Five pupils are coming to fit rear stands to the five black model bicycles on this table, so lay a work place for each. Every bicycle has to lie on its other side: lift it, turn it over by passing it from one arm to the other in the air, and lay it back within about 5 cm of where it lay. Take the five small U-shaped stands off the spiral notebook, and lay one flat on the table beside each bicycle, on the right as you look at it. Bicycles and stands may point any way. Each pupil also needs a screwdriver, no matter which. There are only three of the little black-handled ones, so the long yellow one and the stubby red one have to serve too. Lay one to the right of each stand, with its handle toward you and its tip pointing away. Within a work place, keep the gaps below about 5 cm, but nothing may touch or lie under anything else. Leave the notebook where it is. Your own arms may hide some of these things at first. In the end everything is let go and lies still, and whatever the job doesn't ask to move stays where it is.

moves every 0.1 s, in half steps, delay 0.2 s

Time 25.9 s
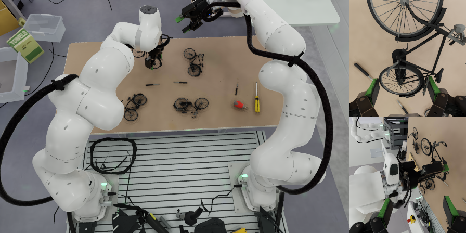C566 R502698456416543467538590520082e598670366 L472744436500600500549500587076e432645327

R494504498498500500460 L502478496505502490490
R490508495496502502460 L504454492507502482490
R481514491494502504460 L503444484518506463490
R477516489492504507460 L507452484525508447490
R471518486483506511460 L503474484530508442490
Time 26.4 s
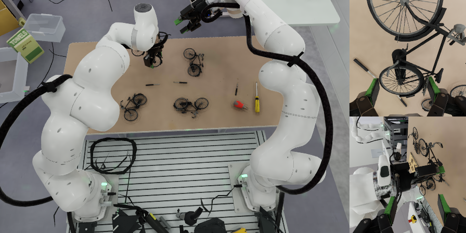C566 R499700456415541466537591517056e599670366 L473735436513599506550488586076e427640322

R469522486477508515471 L503478488530508444490
R469524484471508516482 L512474493532508444490
R469522486469508518493 L511474491532508444490
R469516486469506518500 L506476492529506450490
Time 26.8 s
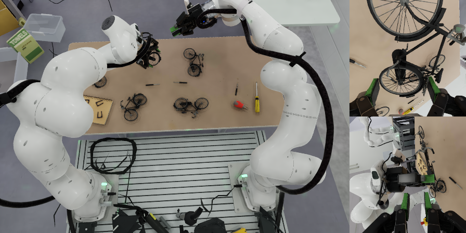C566 R493705453410527465529596500016e600672367 L475729434553581524541450577076e415630314

R482508493483504511500 L504480496522502465490
R480506493483504509500 L504478494524502463490
R469502486475504513500 L511466491529504452490
R455516479471502516500 L503460488536504442490
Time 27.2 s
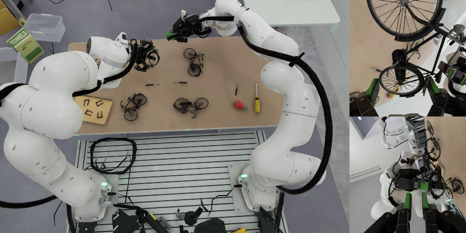C566 R487707450407510465519596480016e601677369 L477723432578551536521425562076e409628312

R455518483477502513500 L501460486531502452490
R461504488485502509500 L507454486527502460490
R467494490494502504500 L509474491513500481490
R471498490 L500496498504500494490
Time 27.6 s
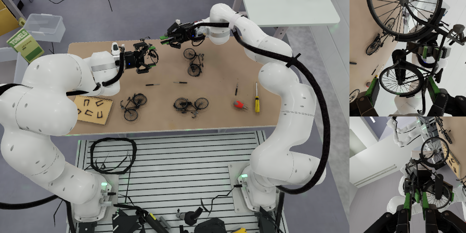C566 R479709447406498465511593466016e600681370 L478715430590517541496411546076e406628313

R478500493
R484500493
R492502498
hold
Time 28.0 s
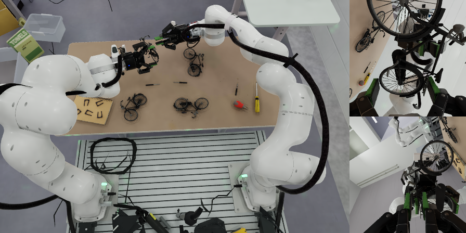C566 R474709445406497465510593465016e598681370 L478715430590514541493411544076e406628313

hold
hold
hold
hold
hold
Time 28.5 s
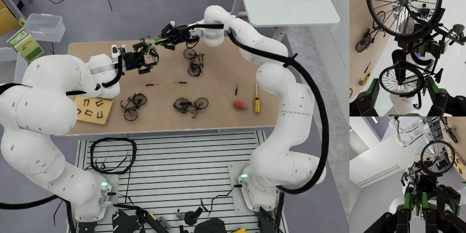C566 R473709445406497465510593465016e597680370 L478715430590514541493411544076e406628313

R481500489500498496500
R461498480502498494500
R449500479502498494500
R457502483
R476504493
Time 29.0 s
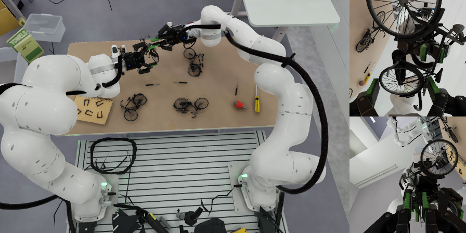C566 R466708442407500464513593466016e594680369 L478715430590514541493411544076e406628313

R484500497
R490498499500500502484
R494498500500500500484
R500500502500500500487
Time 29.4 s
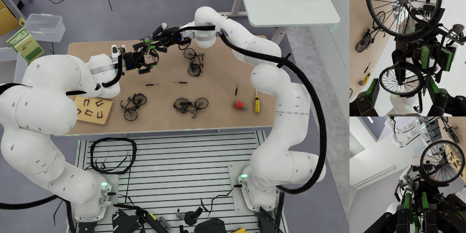C566 R462709440407500464513593466014e592680369 L478715430590514541493411544076e406628313

hold
hold
hold
L498498500500500500514
L498498500500500500505
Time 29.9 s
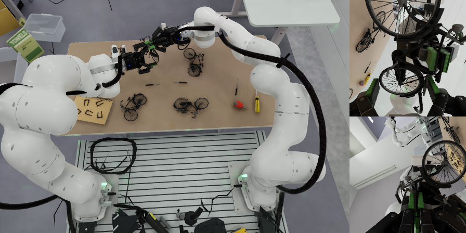C566 R462709440407500464513593466004e591680369 L478715430590514541494411544076e406628313

L498498498500500500505
L496498498
R498498498 L475496486
R498496498 L449494477
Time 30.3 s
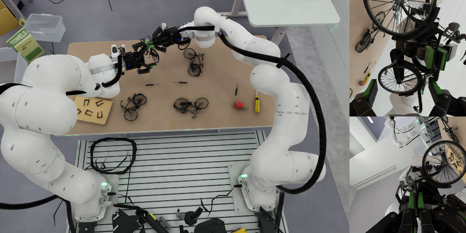C566 R462709440407500464513593466004e591680369 L478714430590514541493411544081e405627312

R502516502508502498497 L408482460
R508534506516506495497 L387474453
R498562508547510483497 L380456463
R486574503578514471497 L387448475
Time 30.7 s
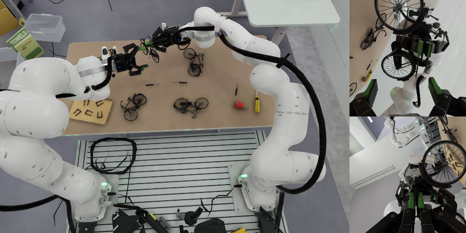C566 R463715442406507467515596478004e591676367 L457710423590514542493410544081e399624304

R476562499587510461497 L419456489
R478554495587504457497 L444470493
R488552501583492455497 L480490497
R492554504579488451497 L496498500
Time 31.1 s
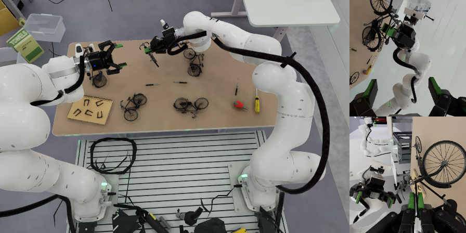C566 R459727442413548488540583538004e586664361 L441701420590514542493411544081e393622297

R492554504575482447497 L504502500
R494554506574480442497
R496566506562476440497
R495574510554476441497
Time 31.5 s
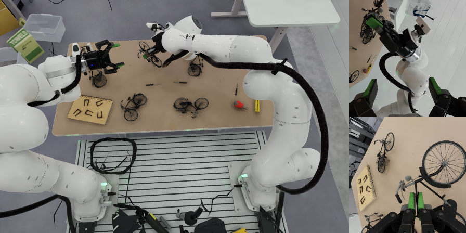C566 R457737442435575509553537576004e575657354 L441701420590514541494411544081e393622296

R497564512532484462497
R499548510515494483497
R511530513504498496497
R507520508
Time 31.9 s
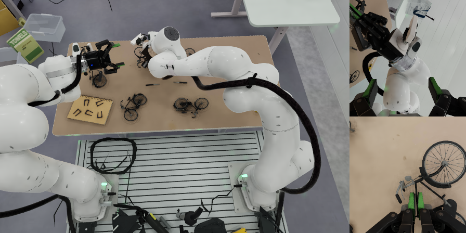C566 R456751442456587523547501588004e562659348 L441701420590514541494411544081e393622296

R498508500502500500514
R498502500502500500513
R500498502500500500512
hold
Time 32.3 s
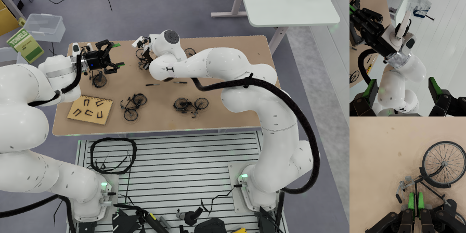C566 R457753443457587524547499588015e562660349 L441701420590514541494411544081e393622296

hold
hold
hold
hold
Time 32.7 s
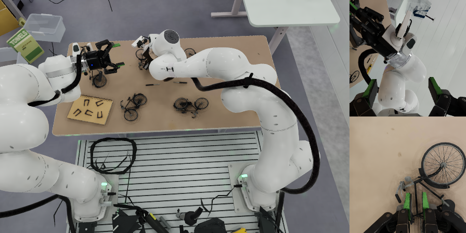C566 R457753443457587523547500588016e562659349 L441701420590514541494411544081e393622296

R508488496
R512476493
R517456489
R517446489498502500500
R553444487490512495540
R589446483485520491540
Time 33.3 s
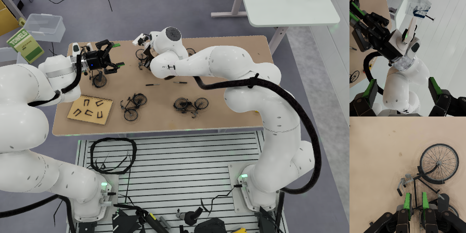C566 R461744442457587523549501587018e566652345 L441701420590514541494411544081e393622296

R623462482475532484540
R630480478469544482540
R629500482467554476540
R629504484468560474531
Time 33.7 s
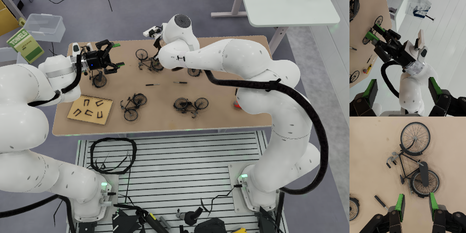C566 R486737439473595515572510569056e572643339 L441701420590514541494411544081e393622296

R629504484472556472521
R631504488480550473511
R625510488487536479500
R615516485491526483500
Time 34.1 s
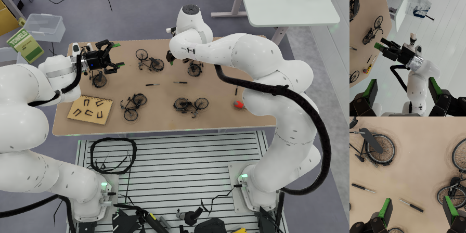C566 R510738436493600503593506536081e575639336 L441701420590514541494411544081e393622296

R577524489496514492500
R544530495
R510520497
R506506498
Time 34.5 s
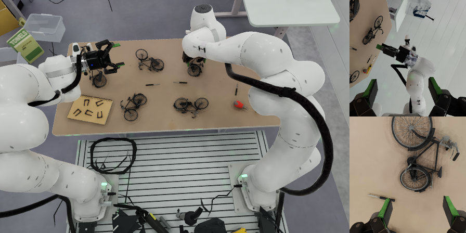C566 R527743434500600499597500525081e579637334 L441701420590514541494411544081e393622296

R502494502
hold
hold
hold
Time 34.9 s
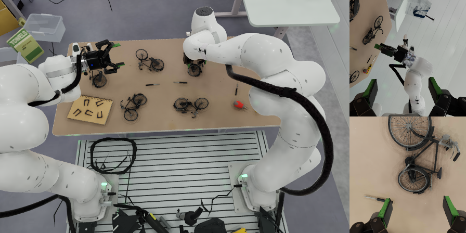C566 R527743434500600500597500526081e579637334 L441701420590514541494411544081e393622296

R500524498
R500548498
R498562502
R498554504
R494536502
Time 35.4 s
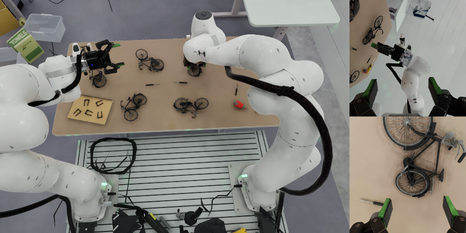C566 R528753434500600499597500525081e578639336 L441701420590514541494411544081e393622296

R490526497
R490520499
R492518502
R498512506
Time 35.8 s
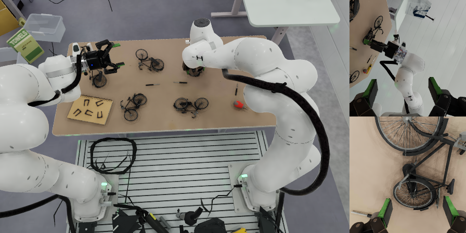C566 R526758433500600500597500526081e576641338 L441701420590514541494411544081e393622296

R500508506
R502502506500500500460
R502502504500500500460
R502500504500500500460
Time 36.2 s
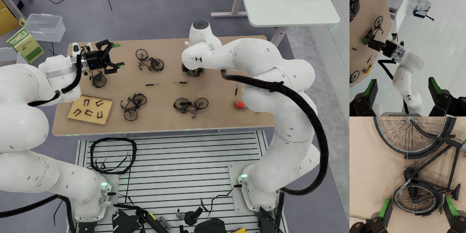C566 R526760434500600500597500525079e576642339 L441701420590514541494411544081e393622296

R500500502500500500460
R500478502500500500460
R500454502500500500460
R500418500
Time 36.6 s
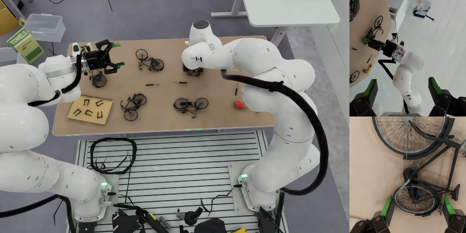C566 R526759434500600500597500525076e576641338 L441701420590514541494411544081e393622296

R500400498
R500438498
R500484500
R498516502
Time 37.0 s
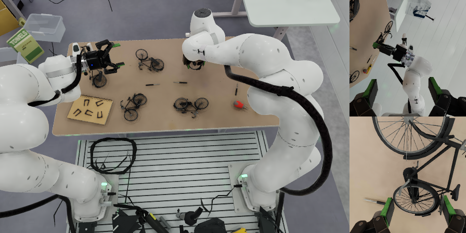C566 R527742434501600500597500525076e578638335 L441701420590514541494411544081e393622296

R498506504
R498492500
R498494500
hold
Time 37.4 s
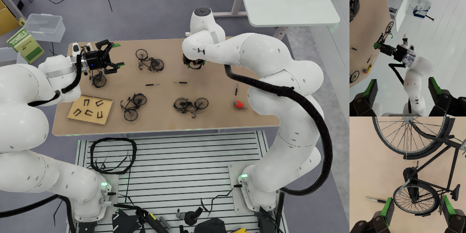C566 R526743435500600500597500525076e578637335 L441701420590514541494411544081e393622296

hold
hold
hold
hold
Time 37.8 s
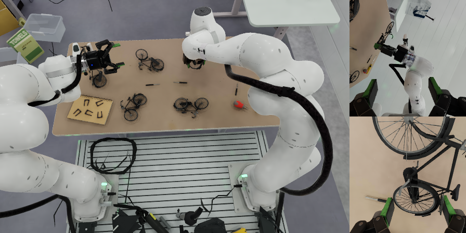C566 R526743434500600500597500525076e579637334 L441701420590514541494411544081e393622297

hold
R496478494497494512490 L521506509504502502460
R493454490495490524490 L543512517510504505460
R495446484491480548490 L580522533522510507460
R495456480488472563490 L600526542533516510460
R495474484492472572490 L613528549549522513460
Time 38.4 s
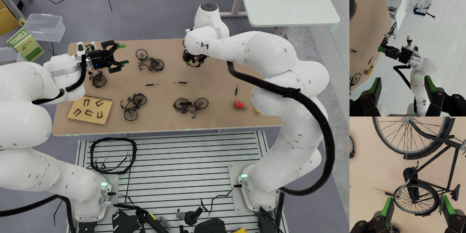C566 R524735433483598495593518534076e583635333 L450703423591514539499407536061e396624302

R493476488496474570490 L613528549561528516464
R485474483498474570490 L613526547571530512472
R489474487502476570490 L613526547575532511481
R493476492504480572490 L613528545568526506489
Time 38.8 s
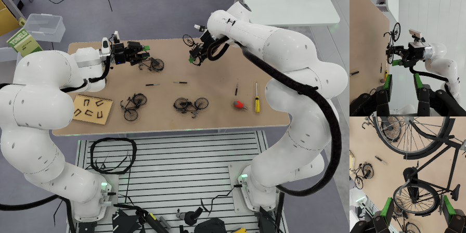C566 R523730430438577483562561548076e592634334 L475709432596510525512401490027e405631319

R491474489506484572490 L615524545560522506500
R489468487508486573490 L612518539546516503500
R491464487510490573490 L610516535532512500500
R491458485510494567490 L581510523516506499500
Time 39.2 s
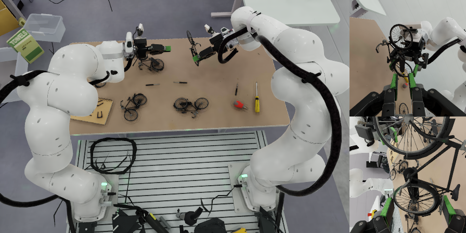C566 R521724428410535476516580557076e600639342 L500715441599506511511417446016e415643334

R491456483510498561490 L557502514
R493470488506498532490 L520494507
R496492496500498508490 L504494502
hold
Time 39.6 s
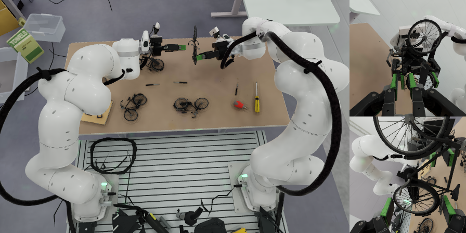C566 R520717425403498474482576562076e605645349 L513716444600505508509421439016e420650339

R498496498
R500502496
R500502496
hold
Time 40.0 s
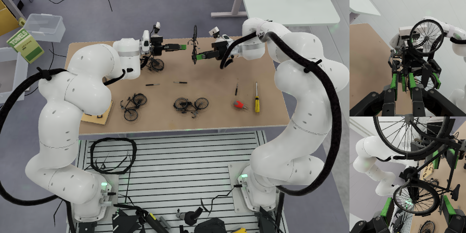C566 R520717425403498474482576562076e606646350 L513716444600505508509421440016e420650339

hold
hold
hold
hold
